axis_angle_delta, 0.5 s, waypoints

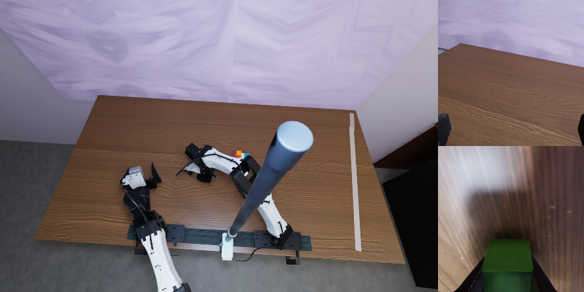R 270 76 18, -1 -1 -100, 98 -21 -1, 24. L 223 336 206, 95 29 -11, 29 -95 7, 96. Camera -100 18 1009, 49 1 -87, 5 -100 2

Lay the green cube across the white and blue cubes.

right position: 1.5 -1.2 5.2; rotation: 0.63 -0.63 0.46 1.9; gripper: 0.0
left position: 0.0 0.0 0.0; gripper: 9.6
